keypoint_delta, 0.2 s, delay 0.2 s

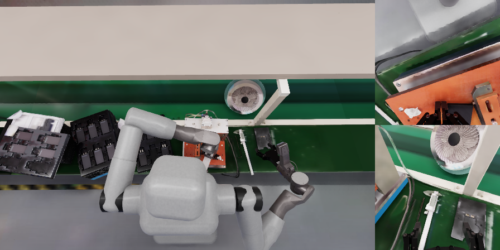R 403 1053 270, -32 57 76, 93 1 38, 70. L 114 1084 226, 5 100 -2, -92 6 39, 2. Camera 1206, -1 93 36, 100 1 0

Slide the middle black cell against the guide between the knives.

L503489498484500505511498492
